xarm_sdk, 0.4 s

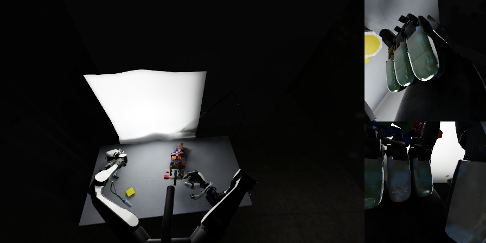R 265 -80 187, 9 73 67, -96 -13 27, 25, tips 44 96 65, 48 48 73, 19 76 -1, 32 72 -13, 47 73 -29. L 469 482 27, -1 1 -100, 63 77 0, 46, tips 12 -107 68, 18 -38 75, 9 -76 -4, 27 -74 -14, 44 -77 -30. Camera -43 -41 1200, 63 -2 -78, -2 -100 1
right.set_servo_cartesian([264.6, -80.1, 187.1, 21.5, 43.5, 112.8])
right.set_gripper_position(228)
right.move_thumb(43.5, 95.9, 64.9)
right.move_index(48.2, 48.2, 72.7)
right.move_middle(19.3, 76.0, -1.1)
right.move_ring(32.0, 72.2, -13.0)
right.move_little(46.6, 72.7, -28.7)
left.set_servo_cartesian([468.6, 482.4, 27.2, 179.9, -0.7, 140.7])
left.set_gripper_position(423)
left.move_thumb(12.3, -107.1, 67.7)
left.move_index(18.4, -37.7, 75.0)
left.move_middle(9.0, -75.9, -4.3)
left.move_ring(27.2, -74.2, -14.1)
left.move_little(44.4, -77.1, -29.7)

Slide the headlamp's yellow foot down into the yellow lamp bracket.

right.set_servo_cartesian([264.7, -80.1, 187.0, 21.6, 43.6, 112.8])
right.set_gripper_position(278)
right.move_thumb(43.6, 95.2, 64.7)
right.move_index(48.2, 48.7, 72.5)
left.set_servo_cartesian([467.9, 482.1, 21.6, 179.9, -0.8, 140.9])
left.set_gripper_position(0)
left.move_thumb(13.7, -99.0, 66.4)
left.move_index(19.3, -45.1, 72.9)
